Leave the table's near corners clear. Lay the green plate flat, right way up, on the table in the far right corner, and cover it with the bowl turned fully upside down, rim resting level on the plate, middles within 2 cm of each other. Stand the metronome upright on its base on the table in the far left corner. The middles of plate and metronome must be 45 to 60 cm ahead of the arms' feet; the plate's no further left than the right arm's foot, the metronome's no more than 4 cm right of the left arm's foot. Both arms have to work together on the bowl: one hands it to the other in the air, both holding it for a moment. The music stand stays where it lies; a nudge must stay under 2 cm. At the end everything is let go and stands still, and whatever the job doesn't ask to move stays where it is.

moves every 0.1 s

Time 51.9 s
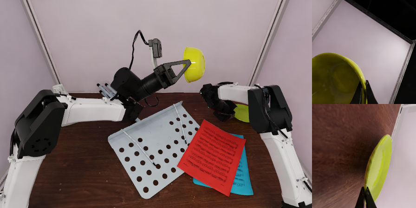C540 R598659415571565525560424525003 L526561372585447506479456412006

R499517502
R499508503
R498505502501500500517
R498505501500500500517
R499505500500500500514
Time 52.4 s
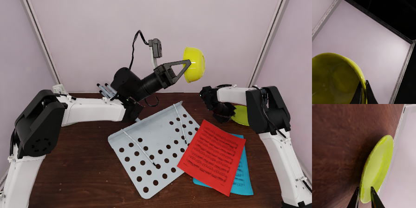C540 R598661416572565526560424524018 L526561372585447506479456412006

R499504500
hold
hold
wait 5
R489496495
R478493491
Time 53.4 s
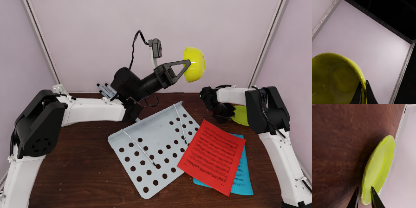C540 R598662416572565526560424524018 L526561372585447506479456412006

R476472490
R473452490500501501500
R477437488504503508510
R484432483506505515510
R490437473506507521512
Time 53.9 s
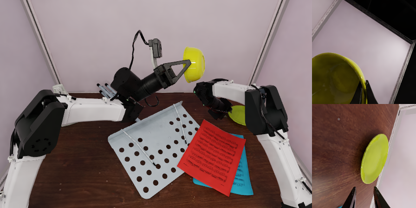C540 R590651412568569525565427523028 L526561372585447506479456412006

R489435471509508525507
R489440471510508527510
R487448471509508528507
R487454471508508529510
R489456471508509529507
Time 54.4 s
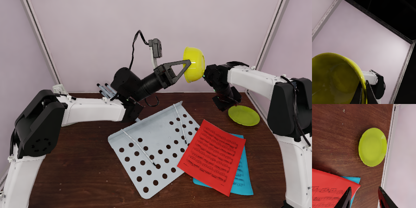C540 R585634403548583529585448510043 L526561372585447506479456412006

R490455471508509530511
R490453471509509530507
R489452472509509530510
R488453472509509530507
R486454472509509530510
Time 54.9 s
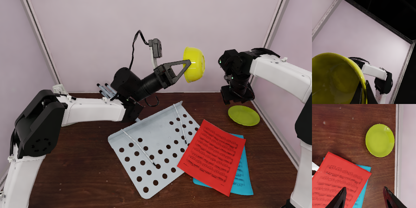C540 R581619394522591534597477497058 L526561372585447506479456412006

R486456472509508530507
R484456473509508531509
R483455474509508531506
R480455477510508531508
R478455479510508531506
